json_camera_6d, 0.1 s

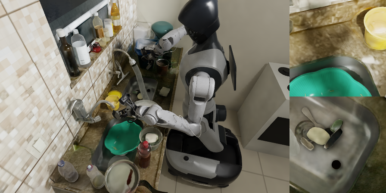R -5 -266 1424, -69 63 37, -28 -70 66, 121. L -159 67 1045, -84 -14 52, 49 -60 63, 121. Camera 1129, 1 -71 -71
{"right": {"position": [-0.005, -0.266, 1.424], "rotation": [-0.673, -0.350, -0.652, -0.277, -0.698, 0.661], "gripper": 0.121}, "left": {"position": [-0.159, 0.067, 1.045], "rotation": [-0.227, -0.791, -0.569, 0.491, -0.597, 0.634], "gripper": 0.121}}

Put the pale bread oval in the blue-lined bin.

{"right": {"position": [0.001, -0.262, 1.427], "rotation": [-0.679, -0.362, -0.639, -0.268, -0.688, 0.675], "gripper": 0.121}, "left": {"position": [-0.159, 0.067, 1.045], "rotation": [-0.227, -0.791, -0.569, 0.491, -0.597, 0.634], "gripper": 0.121}}
